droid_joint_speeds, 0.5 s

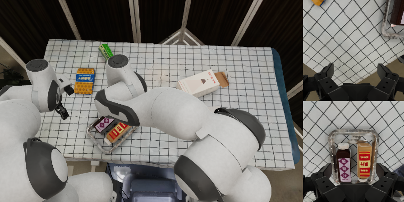R joints 50 11 -6 -124 13 134 33, 379 158 176, -10 10 -99, -68 -74 0, 85. L joints 14 -12 10 -152 18 135 7, 342 438 171, -15 13 -98, -66 -75 0, 85. Camera 5 -9 1133, 39 2 -92, 5 -100 -1

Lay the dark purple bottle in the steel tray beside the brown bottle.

[0.00, 0.00, 0.00, 0.00, 0.00, 0.00, 0.00, 0.00, 0.00, 0.00, 0.00, 0.00, 0.00, 0.00, 0.00, 0.00]
